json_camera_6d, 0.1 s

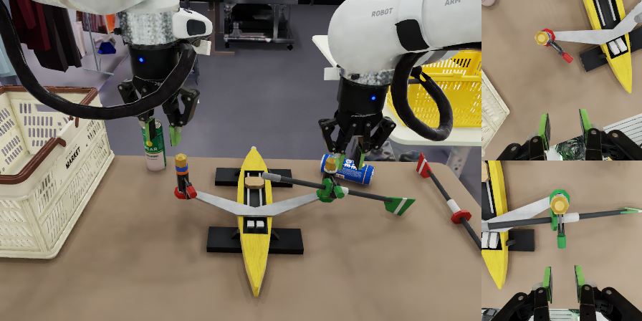R 206 2 699, -1 83 56, 100 -4 7, 33. L -138 -45 646, -2 83 56, 95 19 -24, 41. Camera 585, 2 -83 -56
{"right": {"position": [0.206, 0.002, 0.699], "rotation": [-0.080, -0.557, 0.827, 0.997, -0.036, 0.073], "gripper": 0.033}, "left": {"position": [-0.138, -0.045, 0.646], "rotation": [0.305, -0.531, 0.790, 0.952, 0.191, -0.239], "gripper": 0.041}}

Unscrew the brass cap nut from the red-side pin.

{"right": {"position": [0.206, 0.002, 0.699], "rotation": [-0.080, -0.557, 0.827, 0.997, -0.036, 0.073], "gripper": 0.032}, "left": {"position": [-0.136, -0.049, 0.671], "rotation": [0.451, -0.496, 0.742, 0.892, 0.270, -0.362], "gripper": 0.040}}
